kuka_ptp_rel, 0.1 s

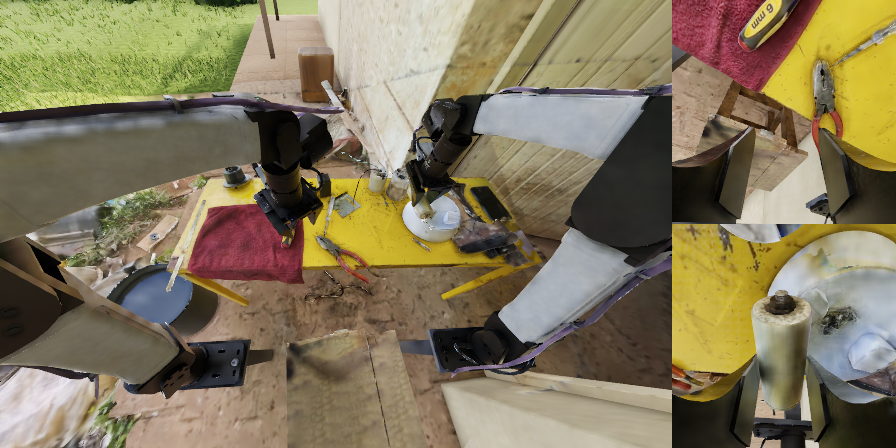R joints 9 112 90 -60 0 3, 363 -250 97, 14 2 -99, 10 -100 -1, 40. L joints -40 103 87 -69 -11 -75, 262 89 133, 18 9 -98, 59 -81 3, 56. Camera 18 24 515, 54 -5 -84, -5 -100 2

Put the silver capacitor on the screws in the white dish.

R: PTP_REL {A1 -1.22, A2 0.00, A3 0.08, A4 -0.08, A5 0.33, A6 0.98}
R: GRIP(0.0)
L: PTP_REL {A1 -0.88, A2 1.33, A3 0.42, A4 0.61, A5 0.16, A6 -1.76}
L: GRIP(56.0)
